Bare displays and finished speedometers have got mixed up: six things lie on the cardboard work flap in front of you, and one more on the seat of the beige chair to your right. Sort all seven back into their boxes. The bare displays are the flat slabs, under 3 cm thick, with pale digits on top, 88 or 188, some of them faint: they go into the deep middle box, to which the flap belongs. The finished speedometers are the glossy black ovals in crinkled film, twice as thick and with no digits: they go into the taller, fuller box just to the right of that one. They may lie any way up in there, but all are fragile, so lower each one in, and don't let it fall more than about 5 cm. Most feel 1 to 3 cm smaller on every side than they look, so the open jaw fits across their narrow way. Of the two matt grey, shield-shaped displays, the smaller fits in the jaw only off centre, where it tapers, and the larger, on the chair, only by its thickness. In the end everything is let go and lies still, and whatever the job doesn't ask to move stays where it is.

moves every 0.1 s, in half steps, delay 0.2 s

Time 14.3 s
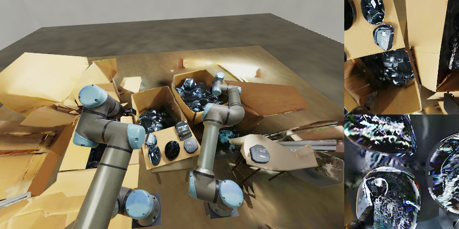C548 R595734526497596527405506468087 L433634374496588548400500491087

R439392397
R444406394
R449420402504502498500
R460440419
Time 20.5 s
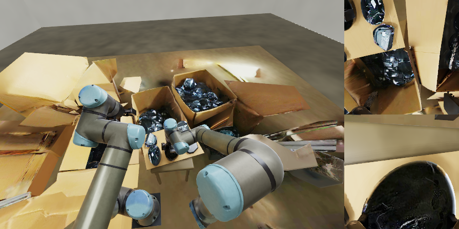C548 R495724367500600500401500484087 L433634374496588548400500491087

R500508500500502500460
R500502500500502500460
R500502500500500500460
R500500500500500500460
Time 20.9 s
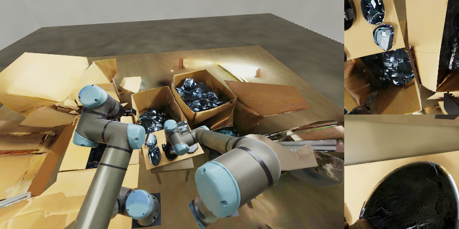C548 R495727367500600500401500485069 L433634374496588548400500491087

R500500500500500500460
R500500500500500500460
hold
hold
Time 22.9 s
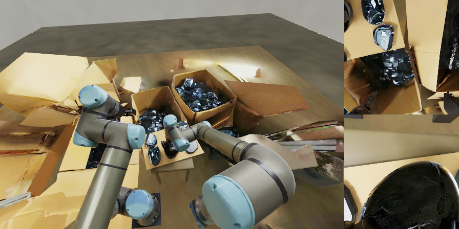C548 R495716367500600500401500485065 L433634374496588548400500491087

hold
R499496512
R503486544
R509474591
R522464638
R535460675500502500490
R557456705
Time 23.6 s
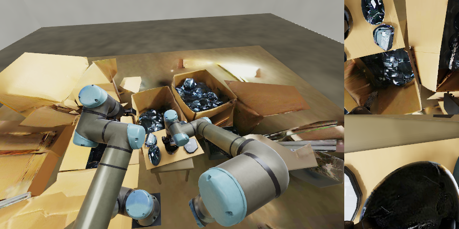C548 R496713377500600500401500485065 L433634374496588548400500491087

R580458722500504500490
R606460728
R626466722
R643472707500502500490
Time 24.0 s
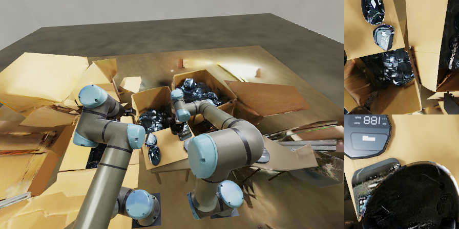C548 R507705414500600500401500487065 L433634374496588548400500491087

R651480683
R649486655
R635492624498502500490
R608496590
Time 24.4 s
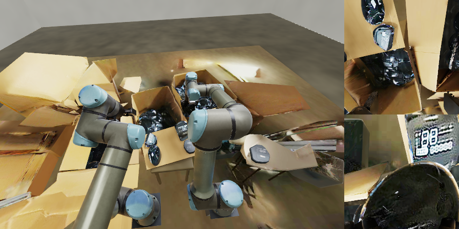C548 R533699450500600501401500488065 L433634374496588548400500491087

R570500553
R530502522
R508502505
hold
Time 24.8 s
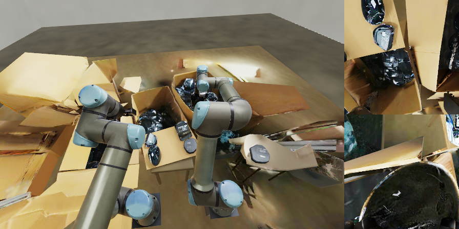C548 R550698465500600500401500489065 L433634374496588548400500491087

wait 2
R505506512
R523520546
R548544588
R573570624
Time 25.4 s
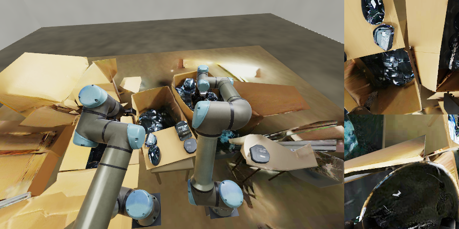C548 R551699467500600500401500489065 L433634374496588548400500491087

R590594639500502500490
R600612640
R601622624
R593618601
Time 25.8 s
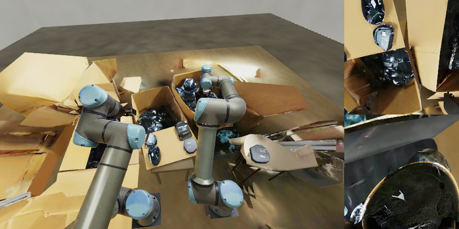C548 R564712488500600500401500489065 L433634374496588548400500491087

R577600574498502502490
R551568544
R525534520
R506510504
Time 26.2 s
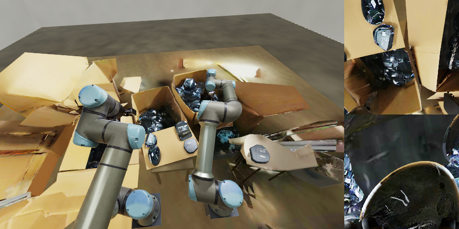C548 R580731506500600500400500490065 L433634374496588548400500491087

hold
hold
hold
R500500500500500500523
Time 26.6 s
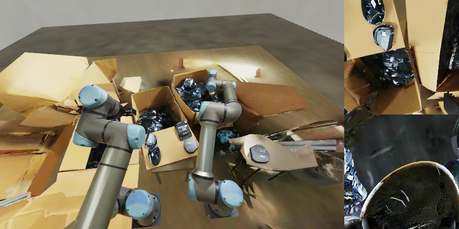C548 R582733507500600499400500490065 L433634374496588548400500491087

R500500500500500500523
R500500500500500500523
R500500500500500500519
R500500500500500500506
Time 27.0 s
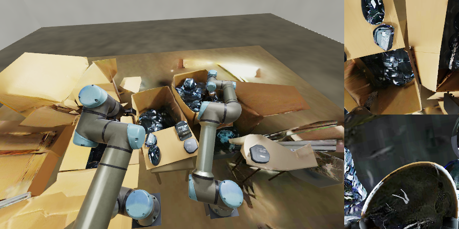C548 R582733507500600499400500490075 L433634374496588548400500491087

hold
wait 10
R505480488500502500500
R513432457502510498500
R522374413502520498500
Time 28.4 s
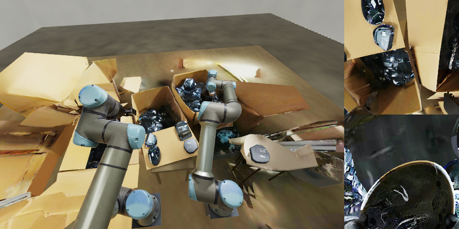C548 R582733507500600499400500491087 L433634374496588548400500491087

R525338379502528498500
R521352371502526498500
R513398401502520498500
R506450450502508498500
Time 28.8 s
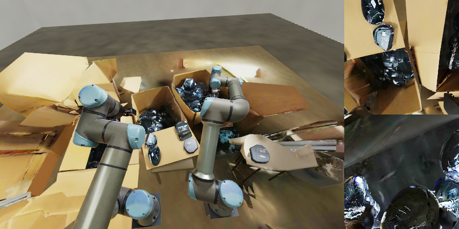C548 R585713492500600500400500503087 L433634374496588548400500491087

R501484488
R500496498
hold
hold
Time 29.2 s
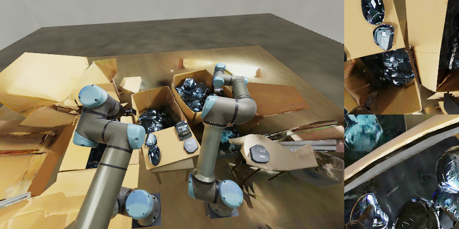C548 R586704482501600500400501508087 L433634374496588548400500491087

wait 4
R517496491500506500500
R563490466500522500500
R630478427500544500500
R691470380500568500500
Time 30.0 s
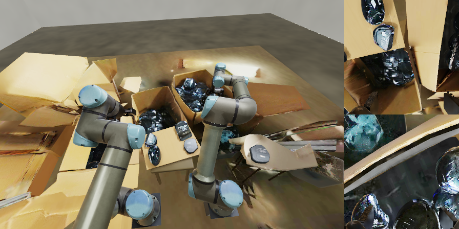C548 R588704481501600500401501511087 L433634374496588548400500491087

R727464328500586502500
R739466279502602502500
R652478345502568500500
R639482320502576500500
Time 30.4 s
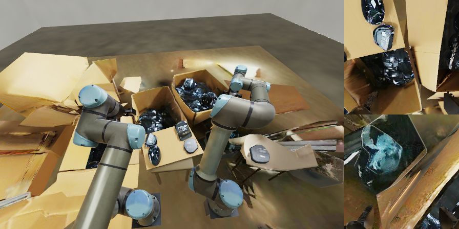C548 R621699457500600500414501551087 L433634374496588548400500491087

R632490279500588500500
R619492298500580500500
R585498296500580500500
R564508276500588500500
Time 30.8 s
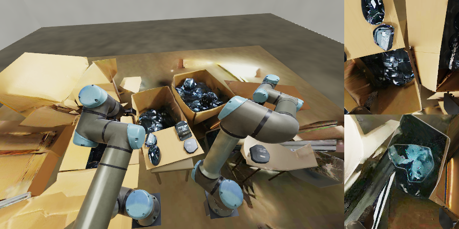C548 R649696420500600500452500588087 L433634374496588548400500491087

R557508296500580500500
R525514317502574500500
R505524316500578500500
R491534265502600500500
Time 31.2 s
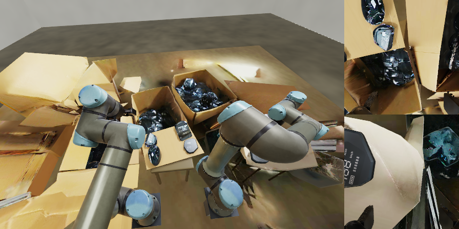C548 R659697385500600500498500600087 L433634374496588548400500491087

R475532318500582500500
R472530368500562500500
R480520422500538500500
R490510467500518500500
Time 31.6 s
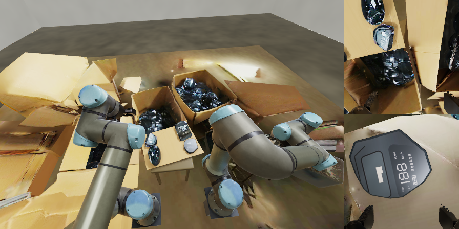C548 R657702350500600500548500588087 L433634374496588548400500491087

R499502492
hold
hold
hold
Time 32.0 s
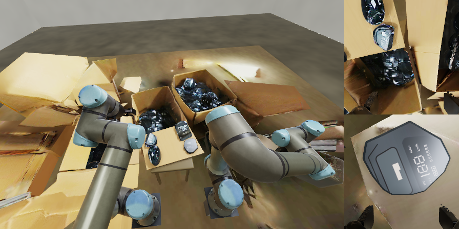C548 R655704343500600500558500581087 L433634374496588548400500491087

R500510504500498500492
R498518504500498500492
R498518504500498500492
R496518502500498500491
R496518504500498500491
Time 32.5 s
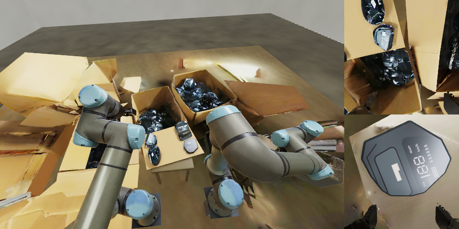C548 R655705343500600500558500582080 L433634374496588548400500491087

R494522504500498500491
R496518504500498500494
R496518504
R498512502
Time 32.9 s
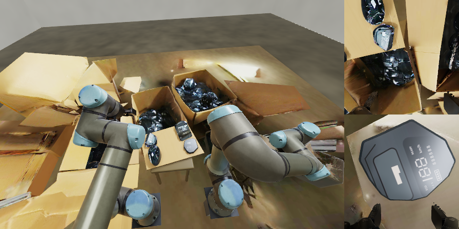C548 R654708344500600500557500582070 L433634374496588548400500491087

R498510502
R498508500
R498510500
R498510500
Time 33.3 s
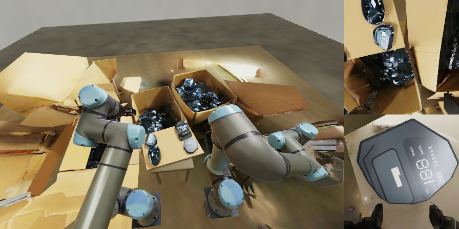C548 R654710344500600500557500582066 L433634374496588548400500491087

R500510500
R500510500
R500510500
R500510500
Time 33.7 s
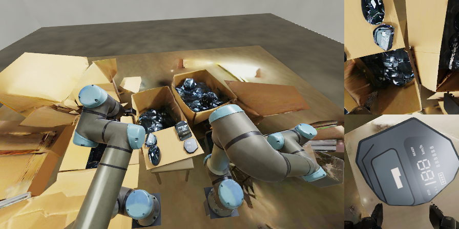C548 R654712344500600500557500582066 L433634374496588548400500491087

R500508500
R500506500
R498506500
R498506500
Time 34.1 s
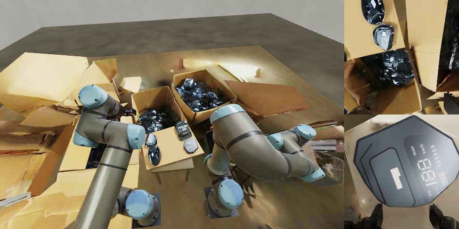C548 R654713344500600500557500582066 L433634374496588548400500491087

R500508500
R500508500
R500508500
R498506500
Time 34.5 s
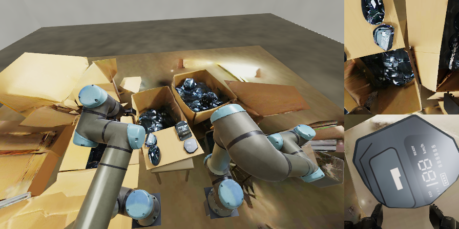C548 R654714344500600500557500582066 L433634374496588548400500491087

R500506500
R500508500
R500508500
R498508500
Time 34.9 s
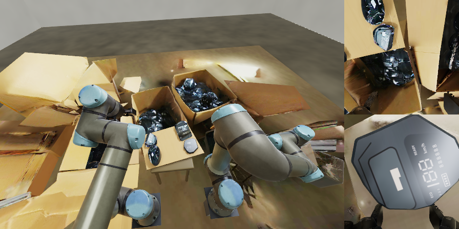C548 R654715344500600500557500582066 L433634374496588548400500491087

R498506500
R500506500
R500504500
hold
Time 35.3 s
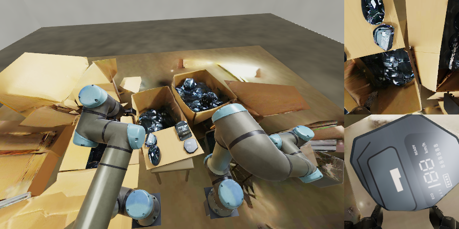C548 R654716344500600500557500582066 L433634374496588548400500491087

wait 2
R494502506
R487502511500498500500
R481502517
R481500517
R479500517
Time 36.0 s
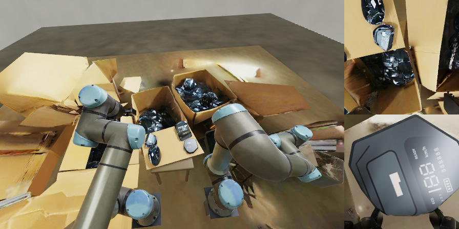C548 R652717345500600500556500583066 L433634374496588548400500491087

R479498515
R479498517
R479498517
R477500516
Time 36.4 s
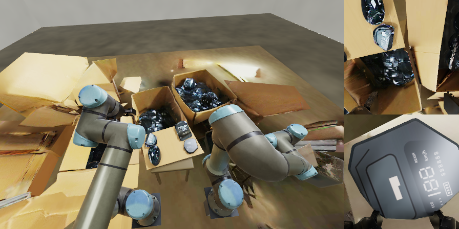C548 R649717348500600500556500583066 L433634374496588548400500491087

R477500516
R477500516
R477500516
R477500516
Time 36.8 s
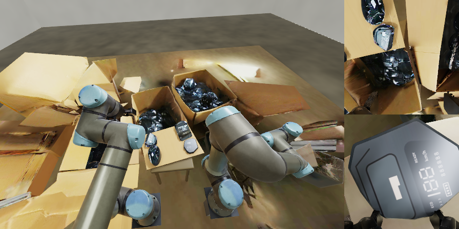C548 R645717351500600500556500583066 L433634374496588548400500491087

R477498516
R479498517
R477498516
R477500516
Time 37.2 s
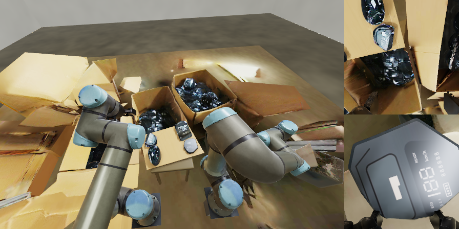C548 R641717354500600500556500583066 L433634374496588548400500491087

R477500514
R492492505
R502482498
R510472495
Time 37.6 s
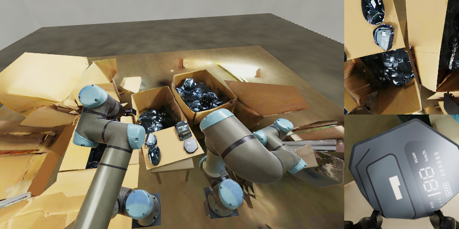C548 R637717356500600500556500583066 L433634374496588548400500491087

R508468495
R506478498
R502476500
R502474500
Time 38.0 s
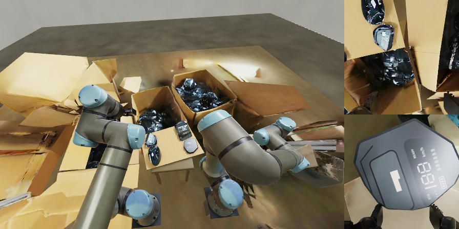C548 R638712355500600500556500583066 L433634374496588548400500491087

R500472500
R502472500
R500470502
R502472502
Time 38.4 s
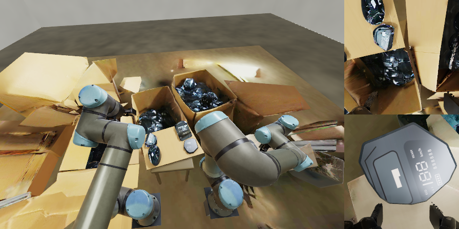C548 R638708355500600500556500583066 L433634374496588548400500491087

R500472502
R502470500
R502472500
R502472500
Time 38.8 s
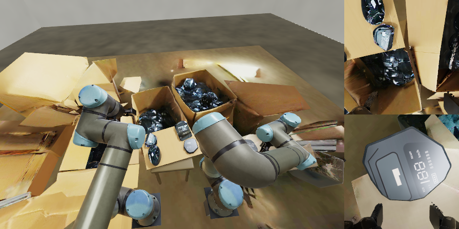C548 R638704355500600500556500583066 L433634374496588548400500491087

R500472500
R500472500
R500472500
R502470502
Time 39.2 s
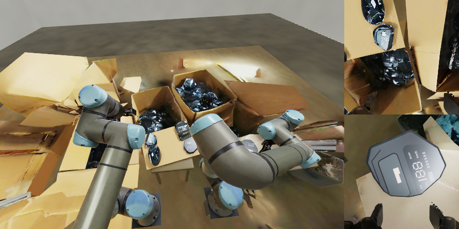C548 R638699355500600500556500583066 L433634374496588548400500491087

R502476502
R502488500
R500498500
hold
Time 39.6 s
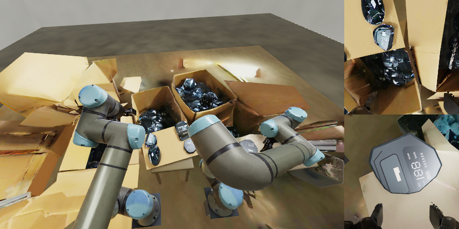C548 R638695355500600500556500583066 L433634374496588548400500491087

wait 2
R494502500498498502500
R480512499488490505500
R458524497471480512500
R440532494455470515500
R431532489443460516500
R429526485433448513500
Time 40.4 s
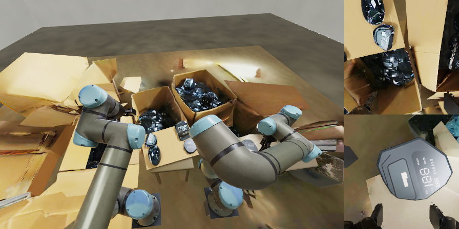C548 R634697355496599489549512586066 L433634374496588548400500491087

R435514487423438508500
R444500496420428502500
R459486515418420494500
R469476538422416490500
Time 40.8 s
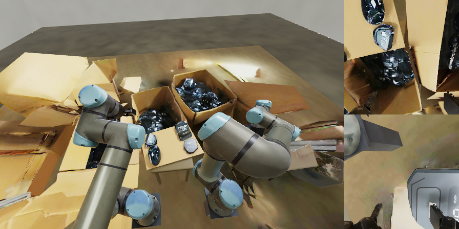C548 R621701353500585448518552584066 L433634374496588548400500491087

R477472565427414485500
R476472582435416485500
R473478594445420484500
R467484594457430487500
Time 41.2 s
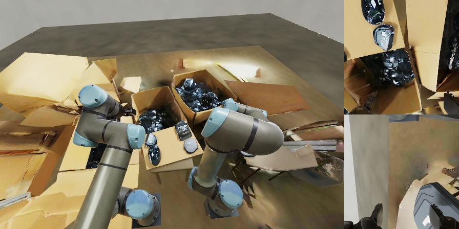C548 R616697360540551424486585550066 L433634374496588548400500491087

R470492580469446490500
R478496555480466493500
R490500525490486495500
R497500508
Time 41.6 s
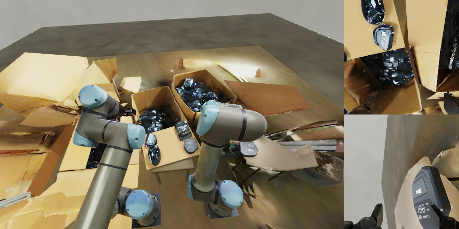C548 R610694376572528437479596519066 L433634374496588548400500491087

hold
hold
hold
R502512498
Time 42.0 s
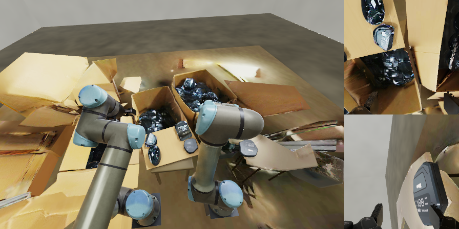C548 R610694378575525439480597516066 L433634374496588548400500491087

R502522496
R504530496
R504530496
R506532496
R504532494
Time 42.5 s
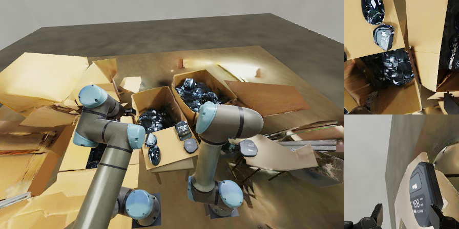C548 R610697377575526439480597516066 L433634374496588548400500491087

R504532494
R504530494
R506532494
R506530494
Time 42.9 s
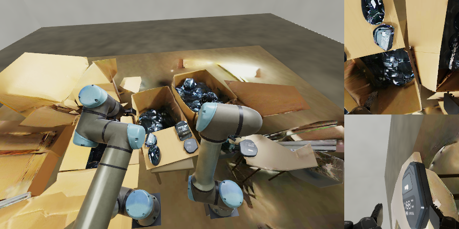C548 R611703376575526439480597516066 L433634374496588548400500491087

R509530493
R511528493
R513526489
R515522487
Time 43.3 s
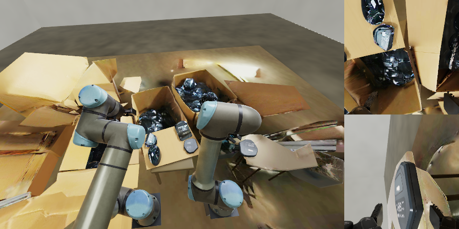C548 R612708376575526439480597516066 L433634374496588548400500491087

R517516483500500502495
R519514483500500502495
R521508482500500500493
R521504483
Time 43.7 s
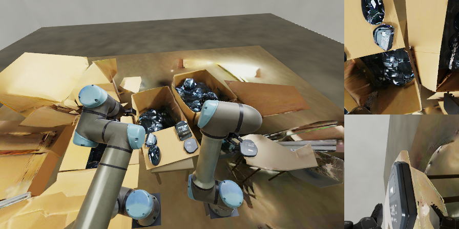C548 R615712373575526439480597516064 L433634374496588548400500491087

R521502482500498500495
R521502483
R513500489500500500460
R506498496500500498460
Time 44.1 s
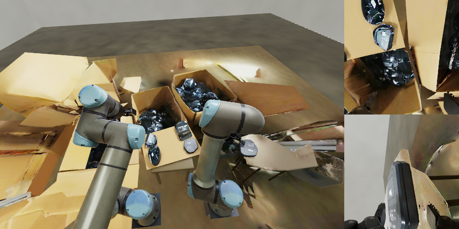C548 R619713370575526439479597516058 L433634374496588548400500491087

R500498500500500500460
R500502498500500500460
R500502498500500500472
R498500498502500500472
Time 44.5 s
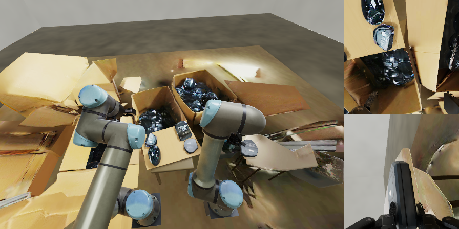C548 R620713369575526439480597516028 L433634374496588548400500491087

R498500498500500500472
hold
hold
hold
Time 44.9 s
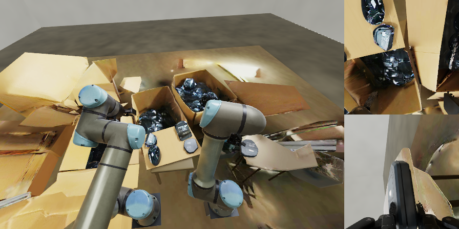C548 R620713369575526439480597516028 L433634374496588548400500491087

hold
R500490500
R500478500
R500472500
R500470502500500500473
R500468502500500500475
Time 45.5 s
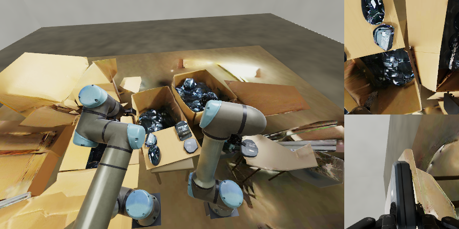C548 R620711369575526439480597516027 L433634374496588548400500491087

R500468502502500500475
R502468500502500500476
R502468500
R502470500
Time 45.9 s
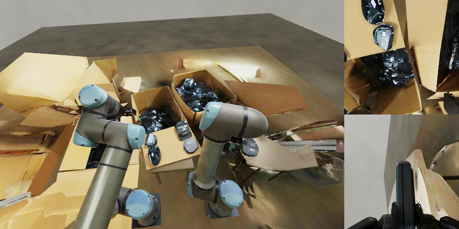C548 R620706369575526439479597516024 L433634374496588548400500491087

R500482500
R500492500
hold
hold
